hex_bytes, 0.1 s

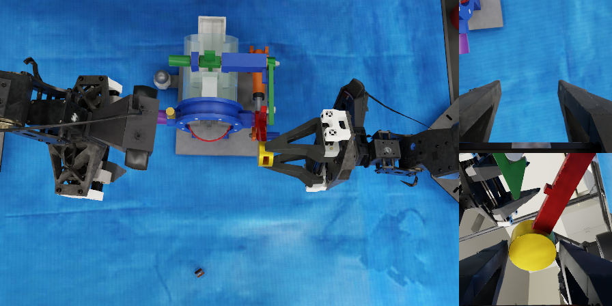R 77 634 134, -100 -2 1, -2 94 -35, 36. L -133 617 131, 33 94 -5, -11 -2 -99, 39. Camera 809, 2 98 21, 100 -2 0

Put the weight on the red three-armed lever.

8388108007FF80C8016FD8008008008008008004F6
